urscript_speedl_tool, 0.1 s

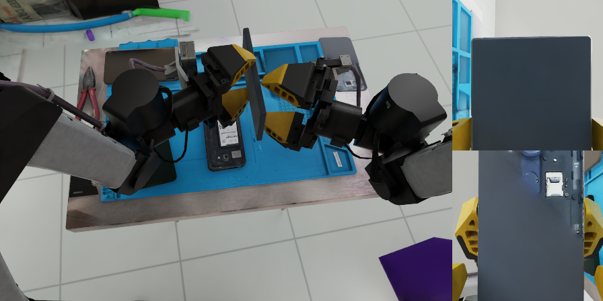R 60 418 262, -94 2 34, 1 100 -2, 93. L 27 420 308, 84 2 53, 0 -100 3, 80. Camera 556, -1 92 40, 100 1 0

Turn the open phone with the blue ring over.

speedl(in_tool([0.023, 0.001, 0.036, 0.00, 0.00, 0.00]), a=5) # right
rq_move(0) # right
speedl(in_tool([0.000, 0.000, 0.000, 0.00, 0.00, 0.00]), a=5) # left
rq_move(148) # left
